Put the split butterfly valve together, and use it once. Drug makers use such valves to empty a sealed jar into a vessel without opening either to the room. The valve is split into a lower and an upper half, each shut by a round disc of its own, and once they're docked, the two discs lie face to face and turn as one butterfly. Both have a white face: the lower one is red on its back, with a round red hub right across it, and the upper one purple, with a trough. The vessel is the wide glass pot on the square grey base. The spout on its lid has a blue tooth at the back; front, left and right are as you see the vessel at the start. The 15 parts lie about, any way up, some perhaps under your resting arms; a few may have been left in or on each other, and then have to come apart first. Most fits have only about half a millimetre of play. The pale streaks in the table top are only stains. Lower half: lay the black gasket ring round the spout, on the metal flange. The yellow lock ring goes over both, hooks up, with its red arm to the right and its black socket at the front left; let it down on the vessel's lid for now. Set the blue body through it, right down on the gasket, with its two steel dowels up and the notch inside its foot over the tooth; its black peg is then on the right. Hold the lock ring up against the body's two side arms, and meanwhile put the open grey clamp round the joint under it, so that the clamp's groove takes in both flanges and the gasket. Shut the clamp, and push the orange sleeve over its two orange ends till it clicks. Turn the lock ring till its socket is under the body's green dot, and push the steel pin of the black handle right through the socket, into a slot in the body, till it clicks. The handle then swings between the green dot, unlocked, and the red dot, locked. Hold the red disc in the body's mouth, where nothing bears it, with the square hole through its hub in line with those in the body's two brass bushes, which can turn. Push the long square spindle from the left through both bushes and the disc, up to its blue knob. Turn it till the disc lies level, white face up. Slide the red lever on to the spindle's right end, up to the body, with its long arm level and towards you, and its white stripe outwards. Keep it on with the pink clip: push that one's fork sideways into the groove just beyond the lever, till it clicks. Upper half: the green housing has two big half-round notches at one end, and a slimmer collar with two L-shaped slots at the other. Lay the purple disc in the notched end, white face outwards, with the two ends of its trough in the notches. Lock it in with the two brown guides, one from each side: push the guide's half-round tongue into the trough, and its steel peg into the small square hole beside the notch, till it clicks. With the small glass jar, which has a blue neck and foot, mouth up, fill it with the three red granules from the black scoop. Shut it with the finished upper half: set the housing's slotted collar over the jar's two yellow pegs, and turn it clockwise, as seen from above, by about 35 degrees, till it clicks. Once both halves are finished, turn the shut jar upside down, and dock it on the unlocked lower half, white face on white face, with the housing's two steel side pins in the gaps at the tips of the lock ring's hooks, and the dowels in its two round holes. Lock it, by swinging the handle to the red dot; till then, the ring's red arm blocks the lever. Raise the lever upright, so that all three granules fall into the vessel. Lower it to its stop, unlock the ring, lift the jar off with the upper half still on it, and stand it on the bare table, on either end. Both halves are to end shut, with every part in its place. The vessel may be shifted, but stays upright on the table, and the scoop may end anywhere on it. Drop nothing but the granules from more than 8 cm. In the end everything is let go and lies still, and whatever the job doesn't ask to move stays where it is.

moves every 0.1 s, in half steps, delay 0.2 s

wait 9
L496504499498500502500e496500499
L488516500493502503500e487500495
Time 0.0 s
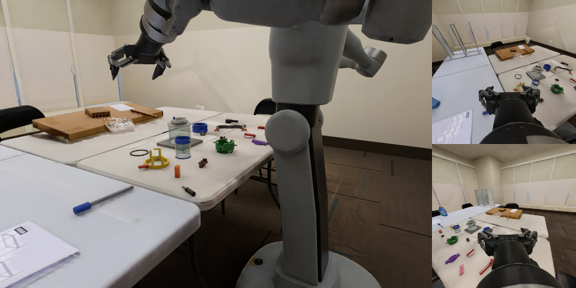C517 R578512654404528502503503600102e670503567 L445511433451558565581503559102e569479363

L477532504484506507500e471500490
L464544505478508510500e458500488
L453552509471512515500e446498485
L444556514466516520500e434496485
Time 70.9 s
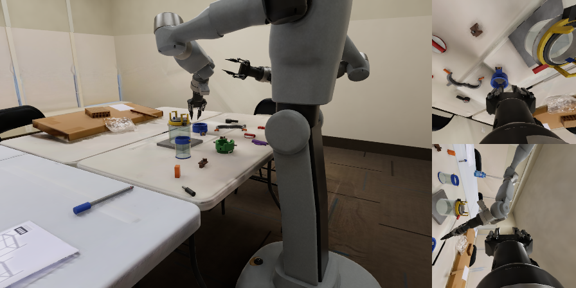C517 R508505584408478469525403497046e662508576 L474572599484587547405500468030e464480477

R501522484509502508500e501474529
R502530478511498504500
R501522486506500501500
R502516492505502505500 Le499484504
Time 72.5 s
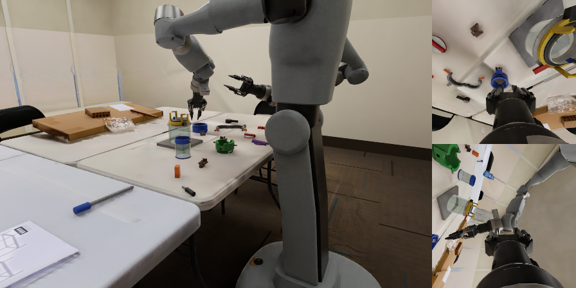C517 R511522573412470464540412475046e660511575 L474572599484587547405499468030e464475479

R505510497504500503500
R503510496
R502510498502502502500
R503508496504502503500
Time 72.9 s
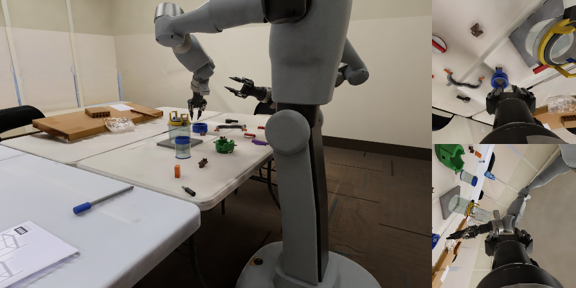C517 R512524572412469463542413473046e660512574 L474572599484587547405499468030e464473480

R503508496
R503510496502500502500
R503510496
R502510498504500503500
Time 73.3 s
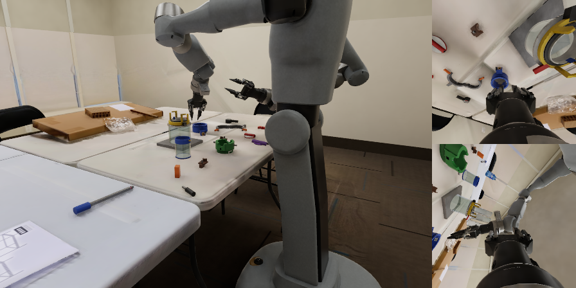C517 R513526572412469463543414471046e659513574 L474572599484587547405499468030e464473480

R503506496
R502508498502502502500
R503508496502502502500
R503508496
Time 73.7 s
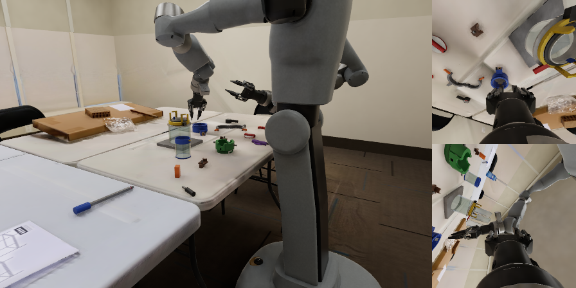C517 R513527571413468463544416469046e659514573 L474572599484587547405499468030e464473480

hold
hold
hold
hold
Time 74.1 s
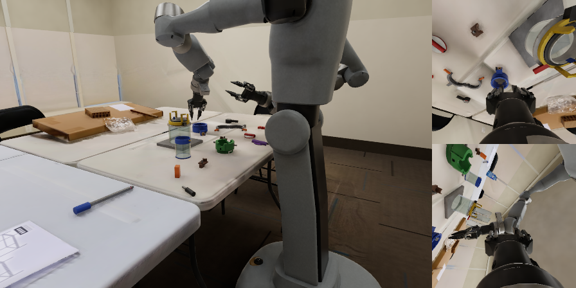C517 R513528571413468463544416468046e659514573 L474572599484587547405499468030e464474480

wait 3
L497508506
L496516511
L494520511
L492520509
L492516509
L494516509
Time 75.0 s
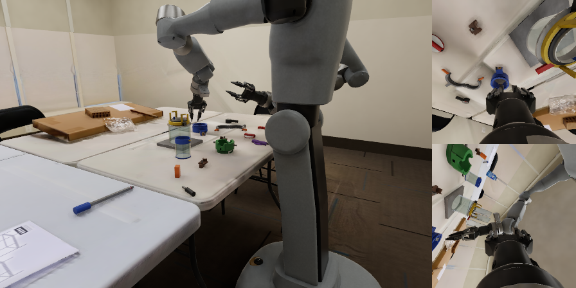C517 R513528571413468463544416468046e659514572 L473575601484587547405500468030e465475482

L495512507
L495512505
L495512505
L497512506
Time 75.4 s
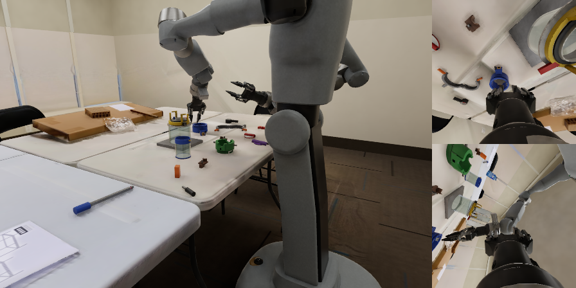C517 R513528571413468463544416468046e659514572 L472577602484587547405500468030e466476483

L497510504
L497508504
L499510504
L497510506
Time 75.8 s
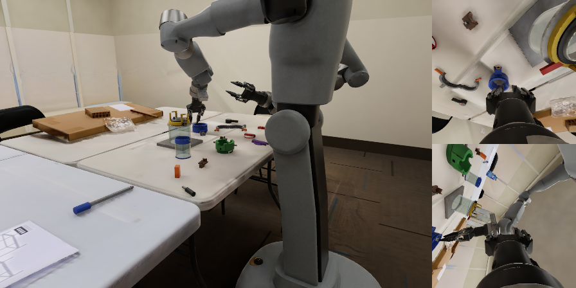C517 R513528571413468463544416468046e659514572 L472579603484587547405500468030e467477484

L497510504
L497508504
L497508504
L497508504
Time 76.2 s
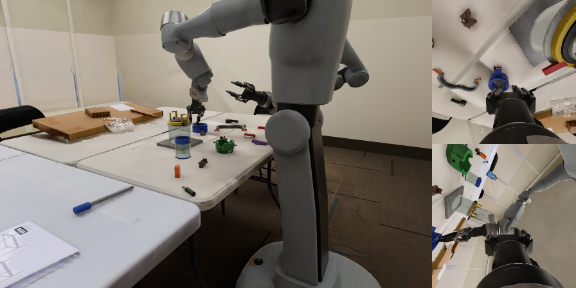C517 R513528571413468463544416468046e659514572 L472581604484587547405500468030e467478485

L497510504e504516499
L497510504e504518501
L499506504
L497500504500500500470
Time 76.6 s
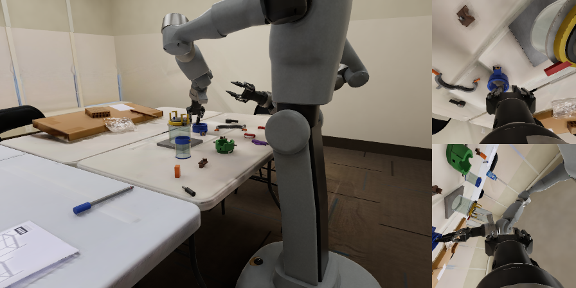C517 R513528571413468463544416468046e659514572 L471582605484587547405499468030e468480486

L500500502500500500470
L500500500500500500480
L500500500500500500490
L500500500500500500490
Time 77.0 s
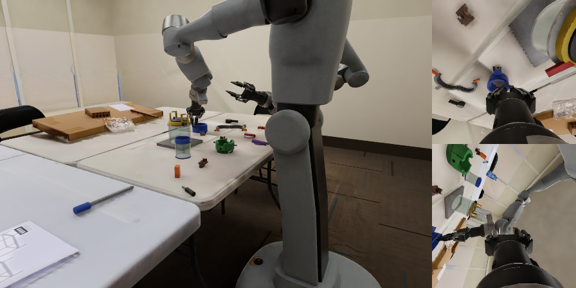C517 R513528571413468463544416468046e659514572 L471583605484587547405499468011e468480486

L500500500500500500490
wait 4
L500470500
L500438500
L503414496511500494490
L511412486519502485490
L517430467525502478490
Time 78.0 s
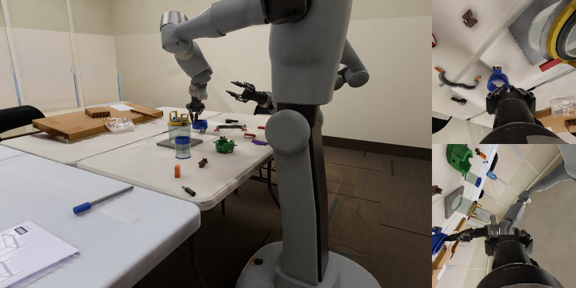C517 R513528570413468463544416468046e659514572 L471576604485587548405501468011e466478482

L525434466531502478490
L530444459531502476490
L535452458529504475490
L534458460529504475490e494532395
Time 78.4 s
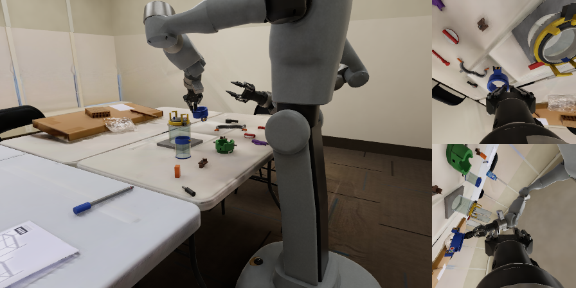C517 R513528570413468463544416468046e659514572 L473561598496577563407520470011e459475464

L532460459531502476490e502536396
L527472465524500480490
L521478474517500485490
L520478483517502487490
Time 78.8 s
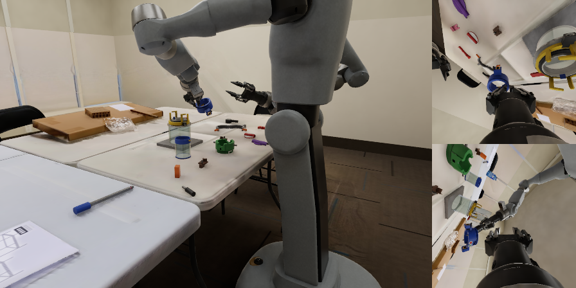C517 R513528570413468463544416468046e659514572 L478554590509562578412541478011e457480443

L514482480517502487490
L509490487510500492490
L509490487509500494490
L513482484514500491490
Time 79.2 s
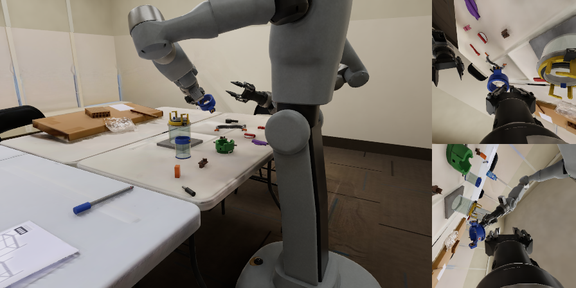C517 R513528570413468463544416468046e659514572 L482550585515552584416551483011e458483434

L513486476515500487490
L516486479515500487490
L514486478516500489490
L515486476516502489490
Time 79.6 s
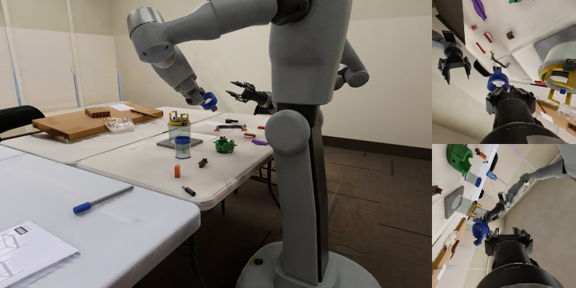C517 R513528570413468463544416468046e659514572 L484548581519543588420559488011e460485427

L515488476515500487490
L512486478515500487490e516522469
L514486478515500487490e518524469
L512486480516500489490
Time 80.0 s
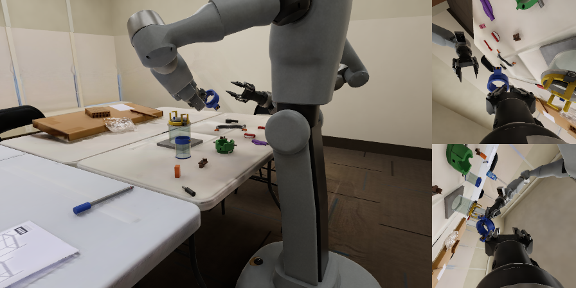C517 R513528570413468463544416468046e659514572 L487546576523531592425566496011e463488421

L514488478516500489490
L512490478514500489490
L509490477515500487490
L509486477517500487490
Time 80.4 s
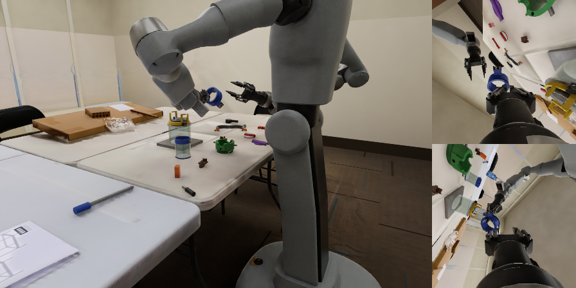C517 R513528570413468463544416468046e659514572 L490543572525519595431573504011e466492415

L509490477514500489490
L509490477514500489490
L503492486509498494490
L502496488507498493490
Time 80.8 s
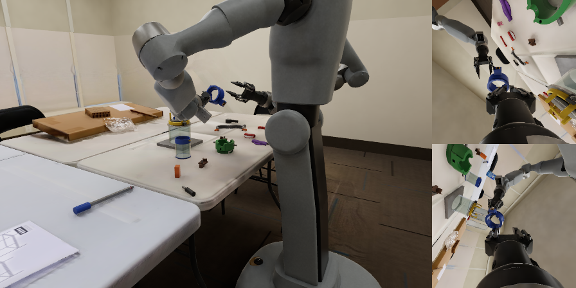C517 R513528570413468463544416468046e659514572 L493540567527506596439578513011e468494412

L507488487510500492490
L507492485510500492490
L503490486509500494490
L503492486509500494490
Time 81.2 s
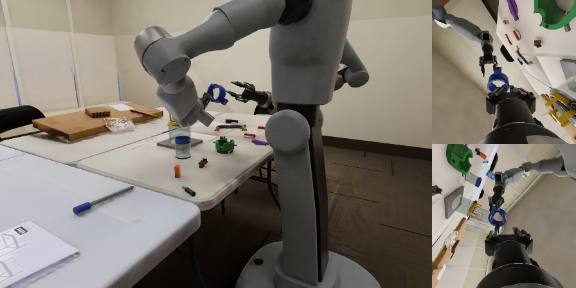C517 R513528570413468463544416468046e659514572 L495539564527498596443580518011e470496410

L502492488509498494490e512516492
L502496492507498495490
L502494492505500495490
L501490494507500495490
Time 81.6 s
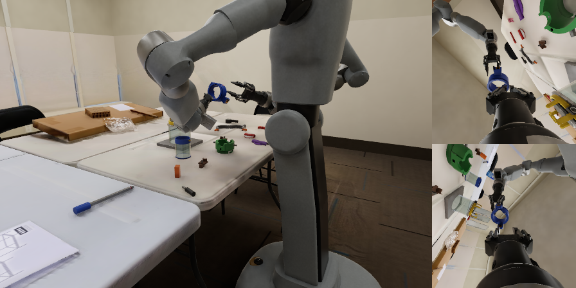C517 R513528570413468463544416468046e659514572 L496538561527491596447582523011e472498409

L502492492507500497490
L501496494505500497490
L501494494505500497490
L501492494505500495490
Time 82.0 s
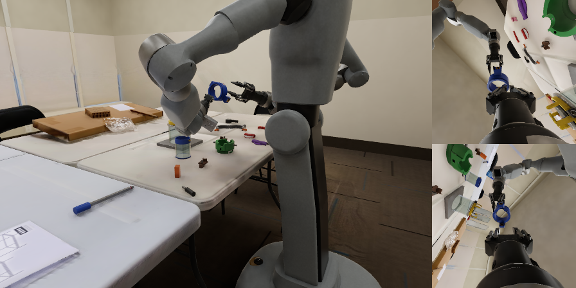C517 R513528570413468463544416468046e659514572 L497537559527487595449582526011e473500408

L503492494505500495490
L503494494507500497490
L503494494507498497490
L501494494505498497490
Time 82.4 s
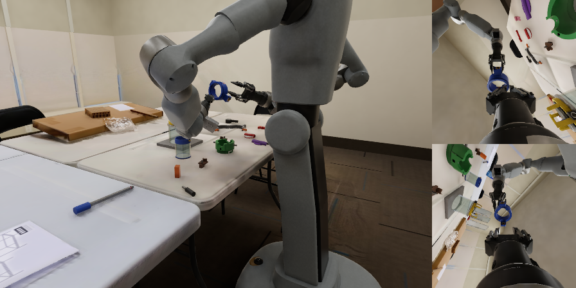C517 R513528570413468463544416468046e659514572 L497536558527483595452583529011e474501408

L503492494505500495490
L501490494507500495490
L501494494
hold
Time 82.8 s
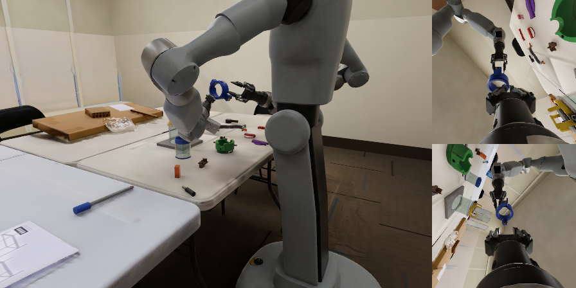C517 R513528570413468463544416468046e659514572 L498535556526479594454583532010e474502408

hold
hold
hold
hold
hold
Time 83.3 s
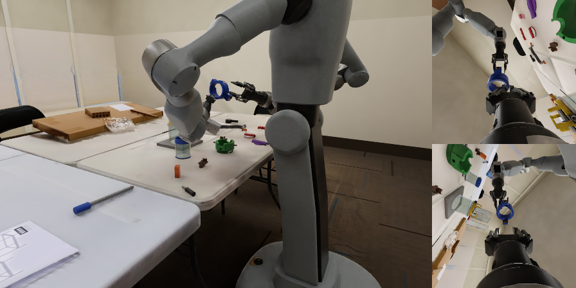C517 R513528570413468463544416468046e659515572 L498535556526477594455583532010e475502408

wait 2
R476492487504500503500
R454482477
R446472473
R454474477
R463480481
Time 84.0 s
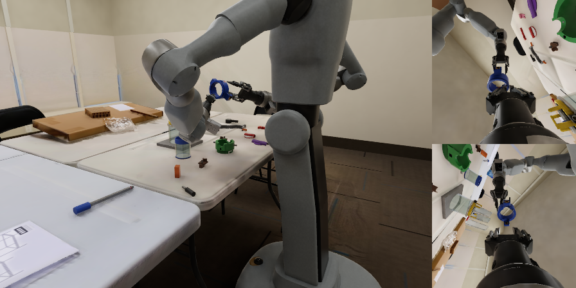C517 R508527568413468463545417467046e656517572 L498534556526477594455583533010e475502408

R480488488
R482490490
R480492490
R482488490
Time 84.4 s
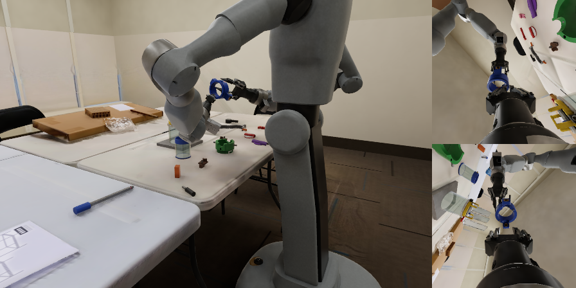C517 R502524565413467463545417467046e652521572 L498534556526477594455583533010e475502408

R483490491
R485492493
R491494494
R491494494
